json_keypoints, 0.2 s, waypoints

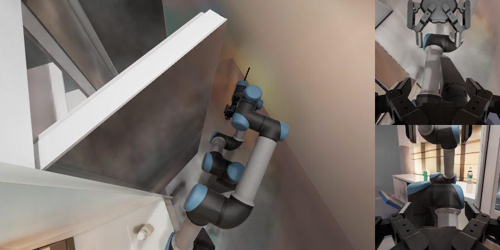R 131 -539 493, -12 99 0, 99 12 -1, 83. L 125 -487 605, 0 0 -100, -99 -12 0, 85. Camera 200 10 1546, 16 -35 -92, -91 -42 0
{"right": {"points": [145.5, -658.3, 492.8, 79.6, -545.6, 492.9, 181.5, -532.8, 492.2]}, "left": {"points": [124.3, -487.4, 725.3, 72.7, -493.5, 605.1, 176.5, -480.5, 605.5]}}

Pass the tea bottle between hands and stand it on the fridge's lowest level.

{"right": {"points": [144.0, -659.5, 493.2, 79.3, -546.0, 493.0, 181.8, -534.5, 492.9]}, "left": {"points": [126.1, -463.7, 739.2, 74.7, -471.2, 619.0, 178.5, -457.1, 619.4]}}
